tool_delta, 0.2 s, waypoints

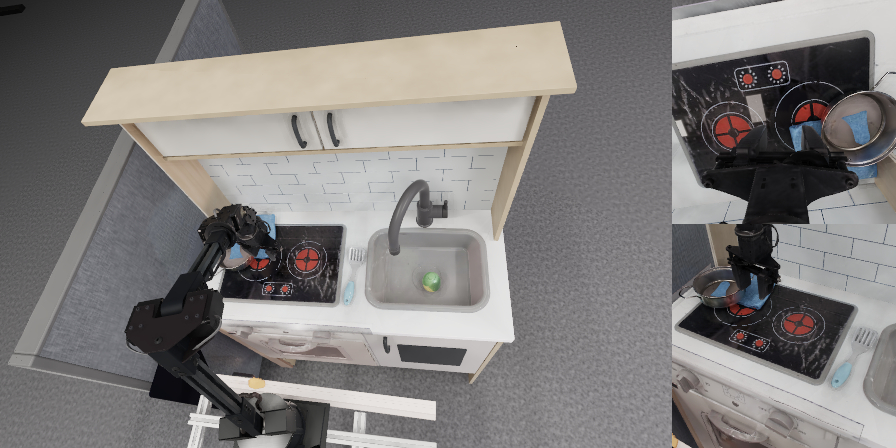R -292 691 353, 0 100 1, -96 -1 27, 35. Camera 764, -17 85 50, 98 19 0

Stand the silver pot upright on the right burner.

R499521498500500501501
